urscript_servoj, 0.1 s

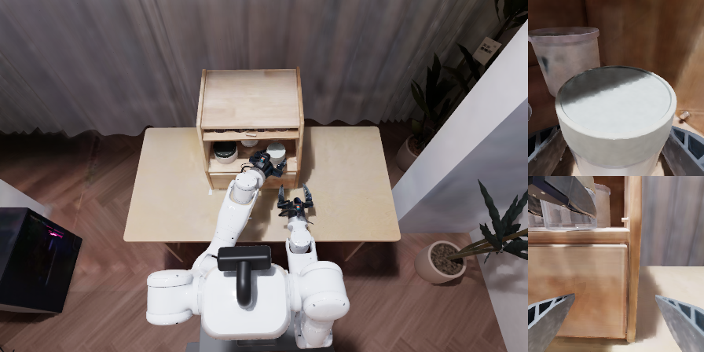R joints -110 -90 88 -103 0 0 1, 474 -180 98, 99 5 -12, 5 -100 -3, 86. L joints 71 -100 -68 -86 7 40 -13, 579 -109 188, 77 -51 -39, -55 -84 0, 77. Camera -120 -49 1350, 46 -1 -89, -3 -100 -1
servoj([-1.9233, -1.5785, 1.5401, -1.8005, 0.0027, -0.0076, 0.0105]) # right
rq_move(0) # right
servoj([1.2363, -1.7519, -1.1863, -1.5013, 0.1287, 0.6987, -0.2228]) # left
rq_move(26) # left

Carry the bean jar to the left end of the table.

servoj([1.2379, -1.7478, -1.1855, -1.5419, 0.1305, 0.7381, -0.2292]) # left
rq_move(148) # left
